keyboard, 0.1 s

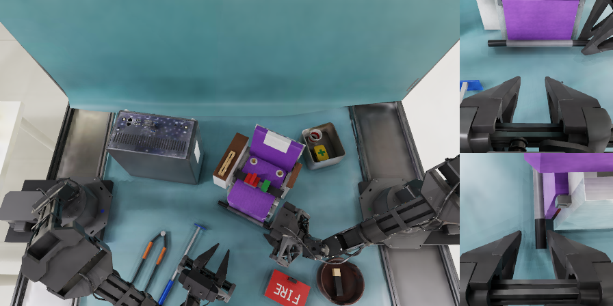R 115 834 133, -55 77 31, 49 0 87, 28. L -26 804 76, 46 30 83, 87 0 -48, 27. Camera 860, 0 91 42, 100 0 0

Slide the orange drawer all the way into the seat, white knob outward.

R> d4 r18 s3
